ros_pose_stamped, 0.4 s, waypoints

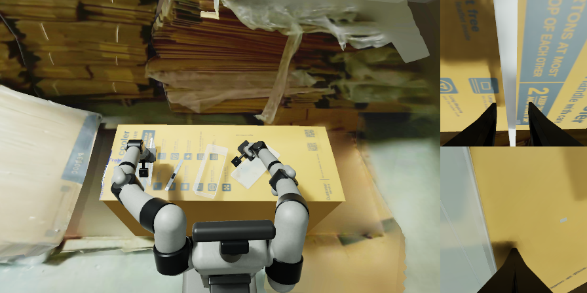R 595 -142 13, 32 0 -95, 69 68 24, 0. L 531 369 81, 34 1 -94, -1 100 1, 30. Camera -155 47 1221, 55 -3 -83, -2 -100 2
right_pose: {position: {x: 0.5954, y: -0.1425, z: 0.0126}, orientation: {x: 0.396, y: 0.904, z: 0.068, w: 0.150}}
right_gripper: {position: 0.0000}
left_pose: {position: {x: 0.5312, y: 0.3686, z: 0.0812}, orientation: {x: -0.005, y: 0.985, z: 0.006, w: 0.170}}
left_gripper: {position: 0.0296}

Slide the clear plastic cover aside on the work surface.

right_pose: {position: {x: 0.5958, y: -0.1433, z: 0.0125}, orientation: {x: 0.396, y: 0.903, z: 0.068, w: 0.151}}
left_pose: {position: {x: 0.5319, y: 0.3693, z: 0.0824}, orientation: {x: -0.008, y: 0.985, z: 0.006, w: 0.171}}
left_gripper: {position: 0.0309}
